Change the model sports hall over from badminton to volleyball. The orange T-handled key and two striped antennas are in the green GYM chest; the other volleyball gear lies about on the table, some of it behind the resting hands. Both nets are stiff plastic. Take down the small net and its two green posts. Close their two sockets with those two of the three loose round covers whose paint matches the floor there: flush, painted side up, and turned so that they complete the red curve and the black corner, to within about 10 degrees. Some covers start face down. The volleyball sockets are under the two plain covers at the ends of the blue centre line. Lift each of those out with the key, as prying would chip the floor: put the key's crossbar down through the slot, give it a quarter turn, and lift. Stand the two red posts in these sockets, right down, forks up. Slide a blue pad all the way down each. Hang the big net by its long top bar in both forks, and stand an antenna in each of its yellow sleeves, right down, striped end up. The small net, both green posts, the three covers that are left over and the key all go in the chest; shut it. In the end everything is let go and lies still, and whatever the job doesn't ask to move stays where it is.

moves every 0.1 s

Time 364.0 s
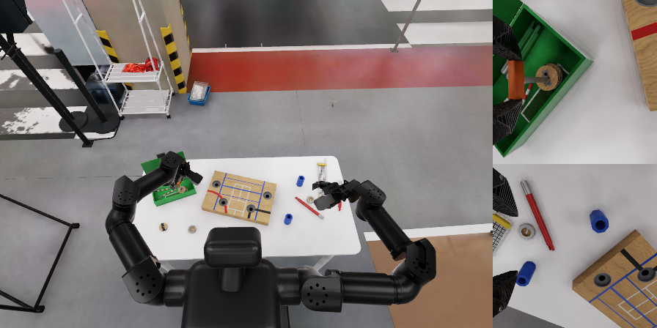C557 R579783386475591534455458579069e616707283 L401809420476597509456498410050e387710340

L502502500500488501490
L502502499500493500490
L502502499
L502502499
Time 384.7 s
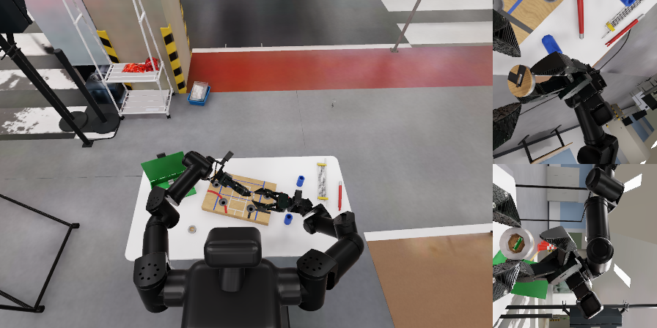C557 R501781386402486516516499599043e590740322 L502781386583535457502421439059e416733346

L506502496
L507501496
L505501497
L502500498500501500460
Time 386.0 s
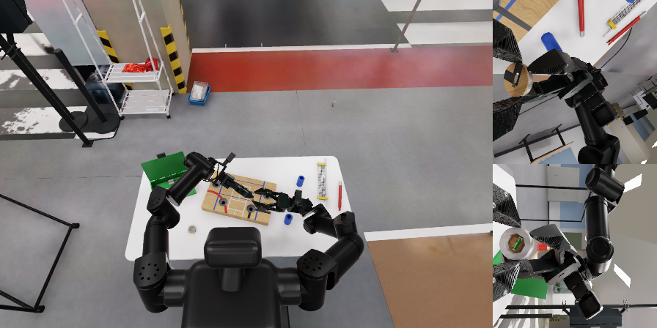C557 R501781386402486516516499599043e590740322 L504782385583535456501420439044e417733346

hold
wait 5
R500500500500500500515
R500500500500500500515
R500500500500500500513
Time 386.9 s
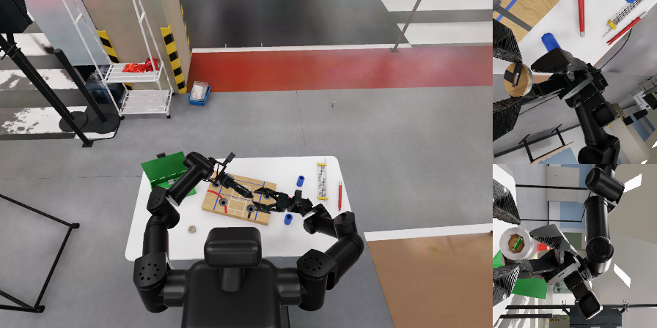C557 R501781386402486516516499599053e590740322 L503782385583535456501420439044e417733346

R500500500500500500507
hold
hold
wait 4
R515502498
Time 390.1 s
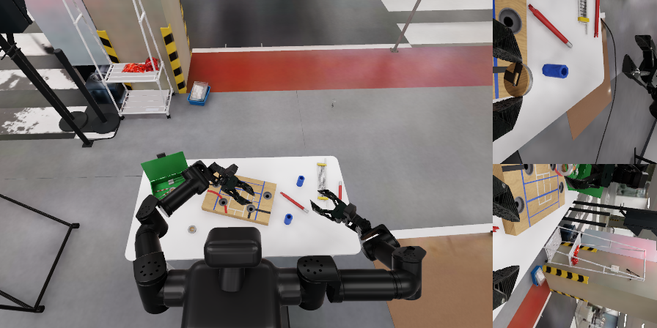C557 R575779387435522573570479568057e616710282 L504792386577554466465490407044e405741339

R517487502500512491500 L498508500515508498490
R513487502500508495500 L498511500516509498490
R500492501 L497511500516509498490
R498498501 L498510500516509498490
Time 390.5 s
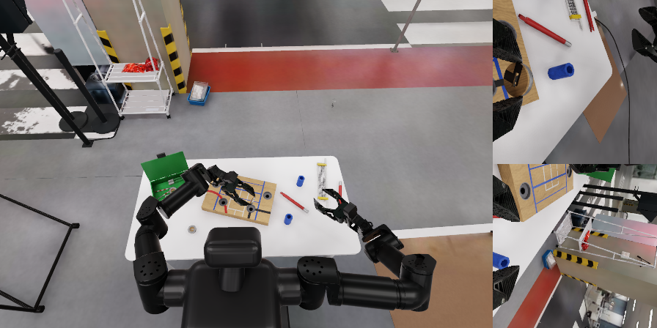C557 R579776388443526578574475562057e616706275 L503795386575559469453515413044e404742338

L498510500515509499490
L498510500515509499490
L499509500515510499490
L500509500515511499490
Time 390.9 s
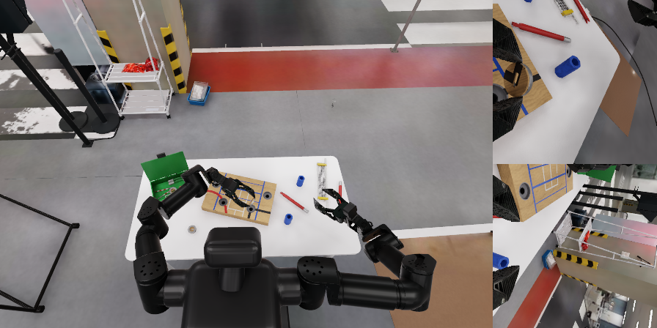C557 R579776388443526578574475562057e616706275 L503799386571565473441535427044e405742338

L500508501515511499490
L499507501515511499490
L499507501515511499490e504493505
L500507501515511500490
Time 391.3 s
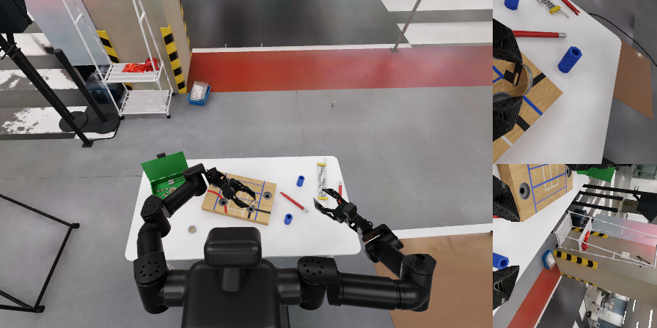C557 R579776388443526578574475562057e616706275 L503802386568569477431551448044e408741340

L498508501515511501490
L500507501514512500490
L499507501514512500490
L500506502514512500490
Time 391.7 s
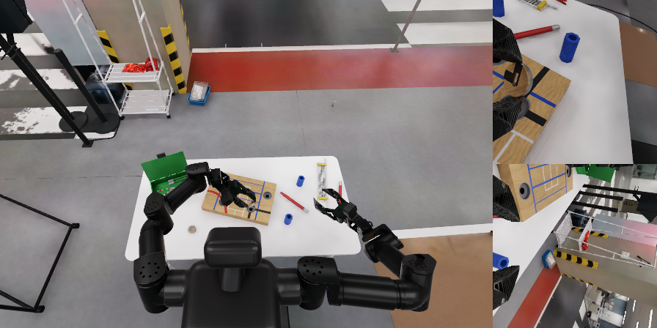C557 R579776388443526578574475562057e616706275 L503805387565574481424559474044e411739342

L499505501514512500490
L500505501514512501490
L500505501514513501490
L502503500514514501490
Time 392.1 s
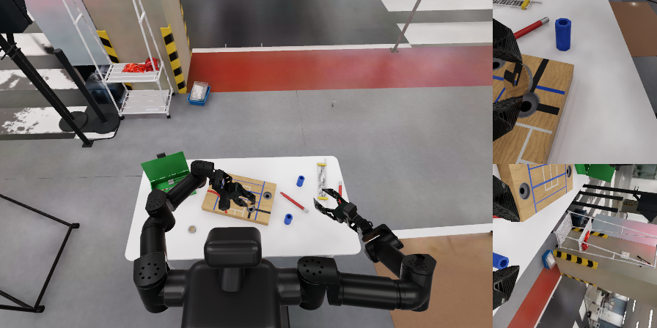C557 R579776388443526578574475562057e616706275 L502808387560578485421561502044e413736344

L501503500513513501490
L501503499513514501490
L502503499513514501490
L502502500513514501490
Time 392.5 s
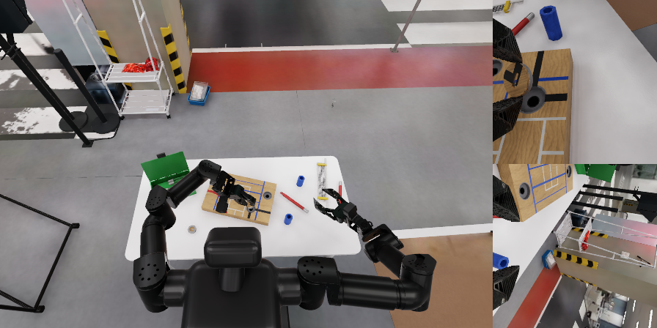C557 R579776388443526578574475562057e616706275 L502811388556582490423556530044e414733345

L501503499512514502490
L501503498512515502490
L502504498512515502490
L501504498512515503490
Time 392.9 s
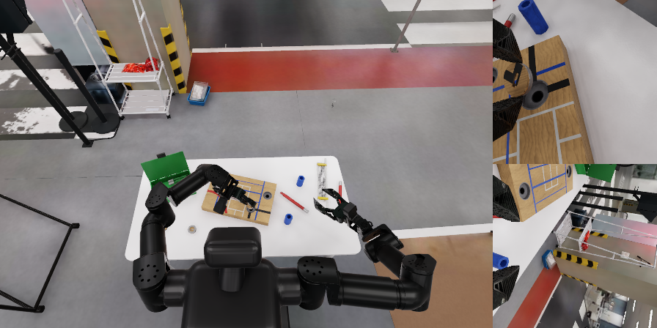C557 R579776388443526578574475562057e616706275 L502813388552585494430546555044e414731346

L500504499512515503490e498488504
L500503499511515503490e498487504
L497505500512515504490
L499505499511515504490
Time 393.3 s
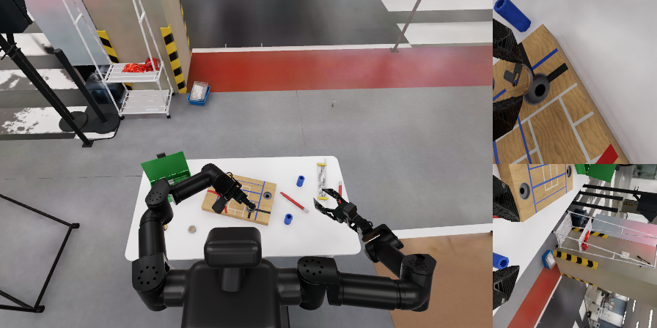C557 R579776388443526578574475562057e616706275 L502815388547588498443531576044e413727348

L499505498510516504490
L500504499511516504490
L501503498511516504490
L501503497510516504490
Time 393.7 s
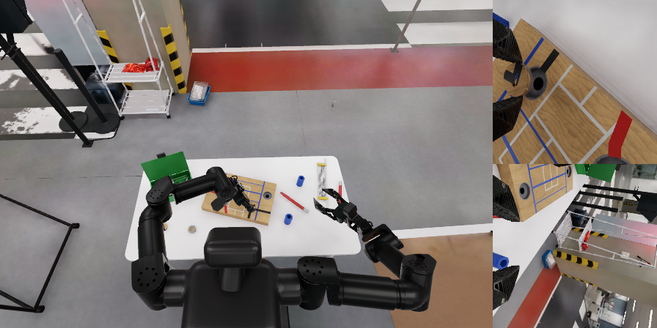C557 R579776388443526578574475562057e616706275 L502816388542591503462515591044e414724349

L500504498509516505490
L500504497509516505490
L500503498510516505490
L500502497505510503490
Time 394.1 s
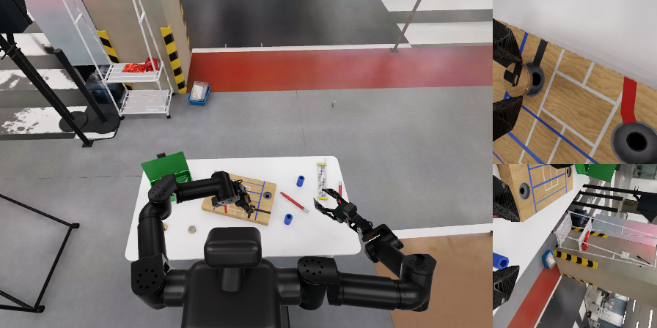C557 R579776388443526578574475562057e616706275 L502817388537593507482500598044e415720350

L501501497501503501490
hold
hold
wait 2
L498505500
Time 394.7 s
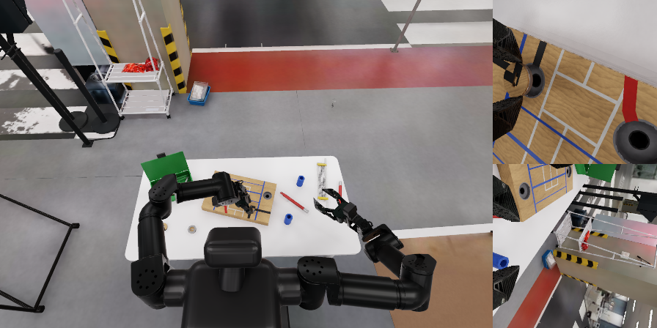C557 R579776388443526578574475562057e616706275 L502818388537593507483499599044e415720350

L496510501
L496512500
L497511500
L498506501500499499514
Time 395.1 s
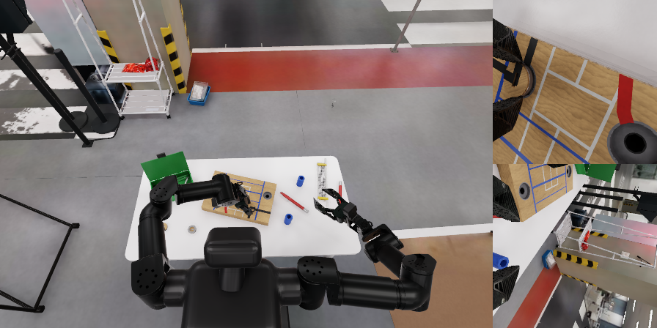C557 R579776388443526578574475562057e616706275 L501821388537593507483499599044e415722349

L499502500500499499513
L498501501500499500511
L499500500499500500506
hold
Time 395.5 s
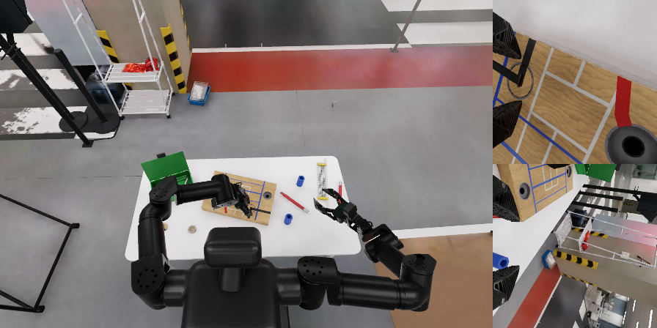C557 R579776388443526578574475562057e616706275 L501822388537593506483500599055e414722349

hold
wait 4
L498482500
L495464499
L497472502
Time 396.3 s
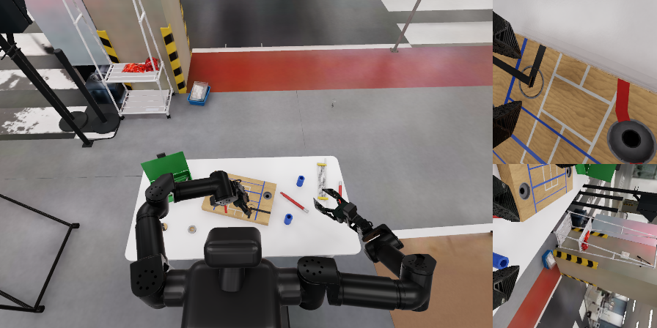C557 R579776388443526578574475562057e616706275 L500814388537593506483501599055e413718350

L499490503
hold
L498500499
L498500499
hold
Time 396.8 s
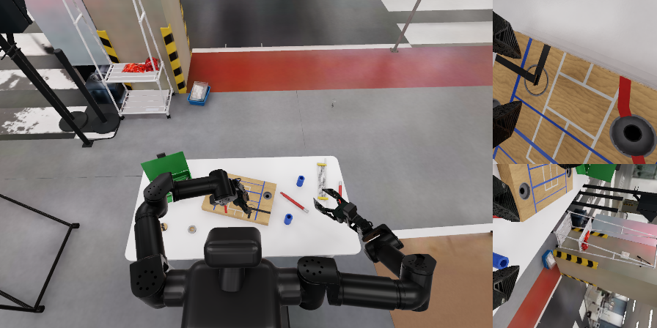C557 R579776388443526578574475562057e616706275 L500813388537593506483500599055e412716350

hold
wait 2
Le503486503
Le507472505
L497501504e512466505
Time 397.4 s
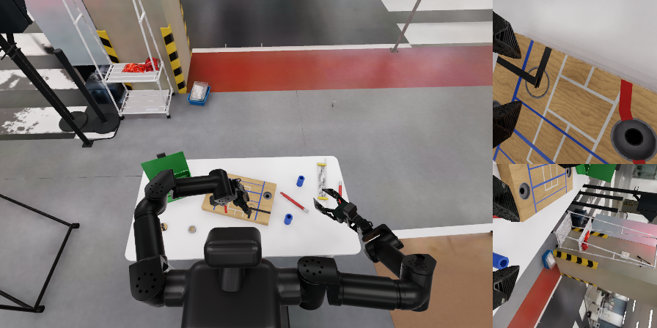C557 R579776388443526578574475562057e616706275 L500813387538592505483501599055e414711351

L497501503e515464504
L497500505e517463503
L497497507
L495498508
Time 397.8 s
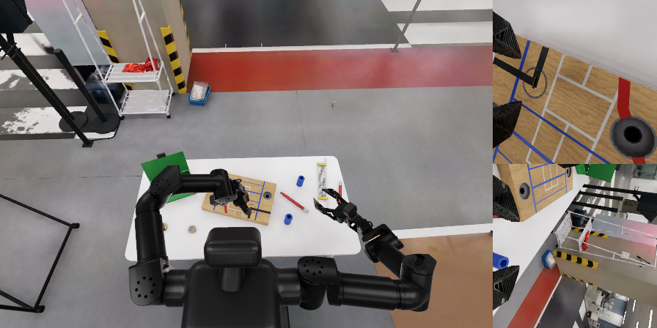C557 R579776388443526578574475562057e616706275 L500813387537593506484500599055e417703352

L499498504
L500499503
L499499502
hold
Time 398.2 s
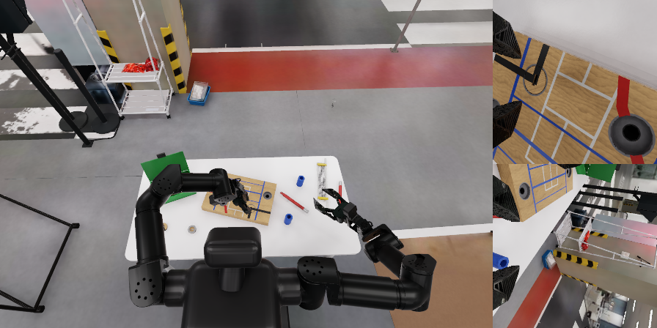C557 R579776388443526578574475562057e616706275 L499813388537593506483500599055e418701352

hold
hold
hold
hold
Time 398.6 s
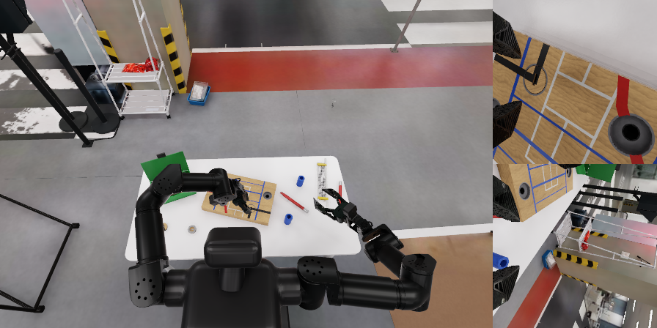C557 R579776388443526578574475562057e616706275 L499813388537593506483500599055e418700352

hold
L486501495500500501500
L472502490500500503500
L463502490500500504500
L477501494
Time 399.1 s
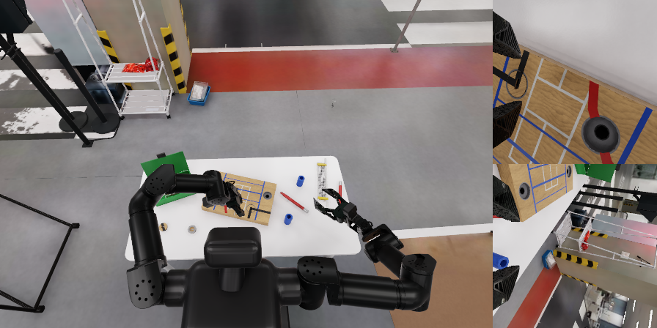C557 R579776388443526578574475562057e616706275 L490813384534594506483499599055e412698350

L476501494499500502505
L469501490499500503505
L463501489499500504500
L477500493e483499494
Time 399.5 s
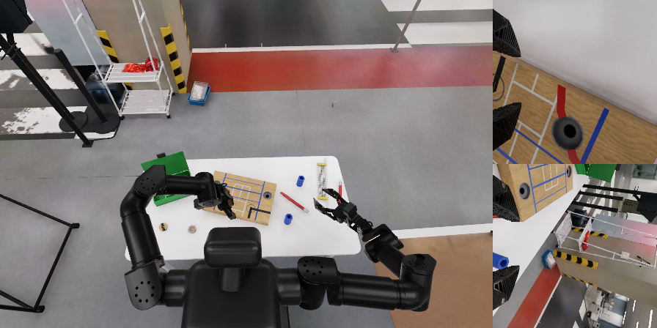C557 R579776388443526578574475562057e616706275 L478814381530595505484499599059e405696348

L477500493500500502500e482500493
L472501489499500503500
L464502488499500504500
L477500493
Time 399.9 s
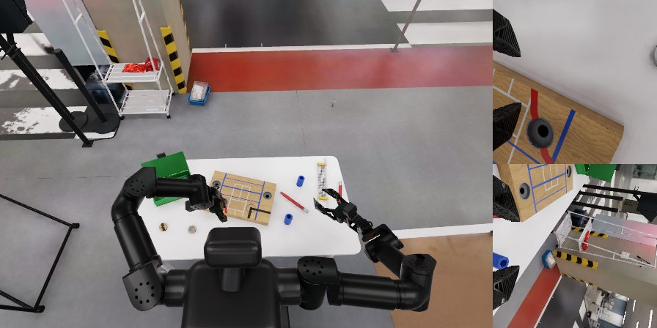C557 R579776388443526578574475562057e616706275 L467814378526596505485499599060e397694345

L476501492499500503506
L470501489499500504506
L463502488499500504505
L477501492
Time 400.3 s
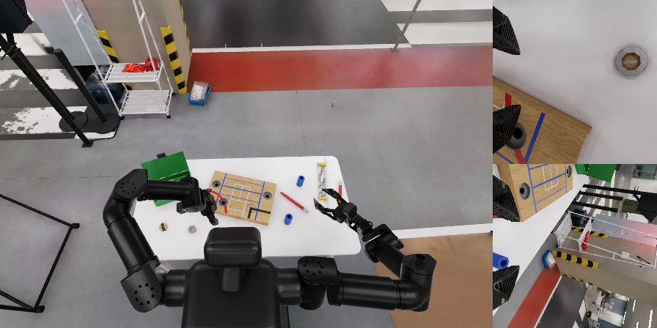C557 R579776388443526578574475562057e616706275 L456815374522598504486499599065e391692342

L477501492499500503505
L470502490499500504505
L463503488499500505500
L477502491499500503500
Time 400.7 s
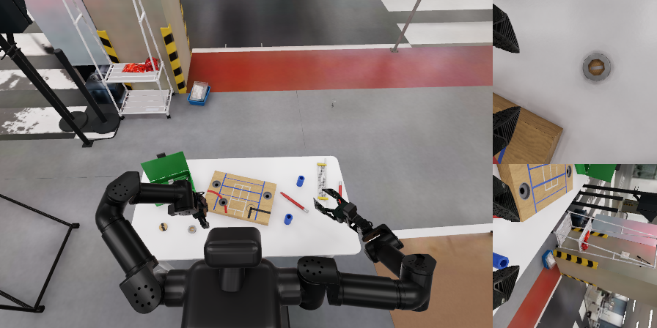C557 R579776388443526578574475562057e616706275 L445816371516599503486499599069e386691338

L478502492499500503500
L470504490499500505500
L466505488499500506500
L478503491499500503500
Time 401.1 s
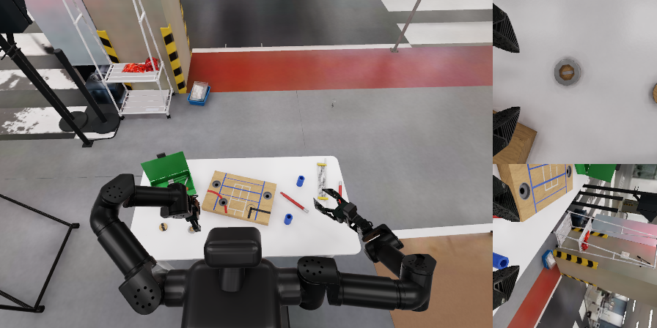C557 R579776388443526578574475562057e616706275 L434817367510599502487499599069e383690336

L483505493499500503500
L483508495499500504500
L485508495499500504500
L488507495499500504500
